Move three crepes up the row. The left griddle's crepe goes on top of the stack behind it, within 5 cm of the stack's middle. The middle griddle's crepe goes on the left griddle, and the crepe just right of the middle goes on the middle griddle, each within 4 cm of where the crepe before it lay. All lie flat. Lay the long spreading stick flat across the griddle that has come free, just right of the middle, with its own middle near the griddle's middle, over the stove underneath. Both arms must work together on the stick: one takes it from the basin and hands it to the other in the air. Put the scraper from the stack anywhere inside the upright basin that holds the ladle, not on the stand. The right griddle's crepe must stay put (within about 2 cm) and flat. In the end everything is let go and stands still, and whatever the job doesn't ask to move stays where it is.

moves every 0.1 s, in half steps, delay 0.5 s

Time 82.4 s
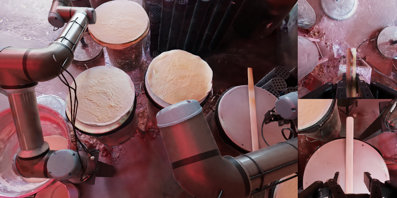C567 R638701304500600496401500514056 L393739457504600501470500595020

L477502495
L466502489
L458502487
L453502483
L451498482
L456496486
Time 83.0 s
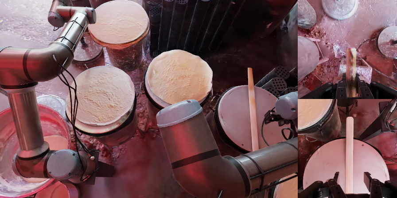C567 R638701304500600496401500514056 L393740457504600501470501595020

L456496486
L456496486
L454496486
L454496486
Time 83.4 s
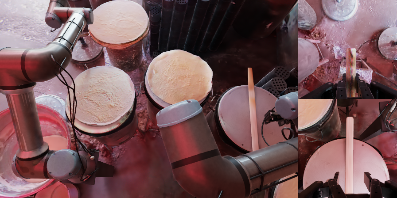C567 R638701304500600496401500514056 L389741456504600500470501595020

L452496485
L452496485
L458496487
L459496485
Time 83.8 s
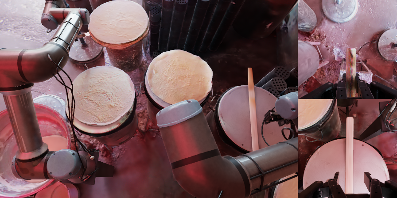C567 R638701304500600496401500514056 L383741454504600500470501595020

L457494484
L455494482
L454494481
L454494481
